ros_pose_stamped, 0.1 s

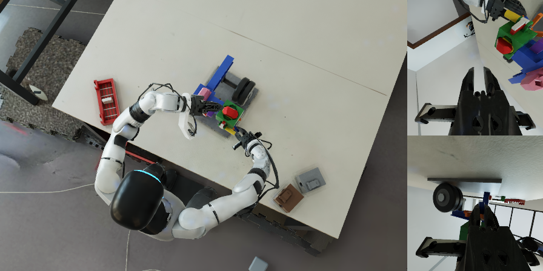R 384 -144 69, 45 71 -54, -87 47 -11, 10. L 374 -68 279, 43 -80 -41, 19 52 -83, 20. Camera 27 -169 1398, 21 9 -97, 41 -91 0
right_pose: {position: {x: 0.3843, y: -0.1440, z: 0.0687}, orientation: {x: -0.473, y: 0.738, z: 0.203, w: 0.437}}
right_gripper: {position: 0.0097}
left_pose: {position: {x: 0.3739, y: -0.0675, z: 0.2795}, orientation: {x: -0.028, y: 0.840, z: -0.487, w: 0.240}}
left_gripper: {position: 0.0198}

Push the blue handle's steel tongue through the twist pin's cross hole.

right_pose: {position: {x: 0.3821, y: -0.1441, z: 0.0647}, orientation: {x: -0.467, y: 0.741, z: 0.199, w: 0.439}}
right_gripper: {position: 0.0000}
left_pose: {position: {x: 0.3737, y: -0.0678, z: 0.2797}, orientation: {x: -0.028, y: 0.840, z: -0.487, w: 0.239}}
left_gripper: {position: 0.0203}
